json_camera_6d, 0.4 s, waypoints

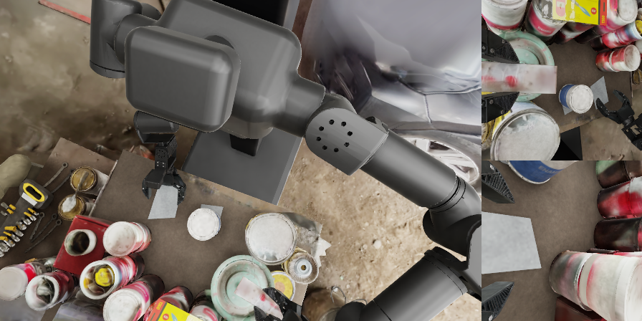R -295 162 1013, -16 84 51, -98 -20 1, 108. L 60 373 712, -45 -7 89, 50 -84 19, 45. Camera 1069, 0 -22 -97
{"right": {"position": [-0.295, 0.162, 1.013], "rotation": [-0.110, 0.498, -0.860, -0.980, -0.198, 0.011], "gripper": 0.108}, "left": {"position": [0.060, 0.373, 0.712], "rotation": [-0.740, -0.532, -0.412, 0.502, -0.844, 0.189], "gripper": 0.045}}

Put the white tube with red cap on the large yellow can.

{"right": {"position": [-0.294, 0.161, 1.024], "rotation": [-0.129, 0.508, -0.852, -0.977, -0.214, 0.021], "gripper": 0.108}, "left": {"position": [0.067, 0.378, 0.709], "rotation": [-0.729, -0.551, -0.407, 0.524, -0.831, 0.185], "gripper": 0.027}}
